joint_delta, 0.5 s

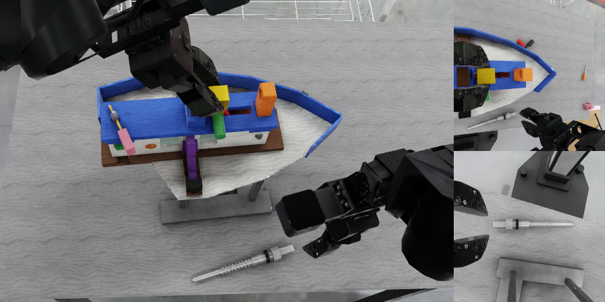R joints -52 -67 76 -128 3 42 65, 334 -202 90, -4 21 -98, 96 28 2, 30. L joints -87 25 -74 -95 49 67 -46, 485 -51 294, 2 -51 -86, -100 -5 0, 24. Camera 153 3 867, 40 -10 -91, -6 -99 8

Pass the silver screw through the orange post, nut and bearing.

R520525517533509497477501 L500500500500500500500476
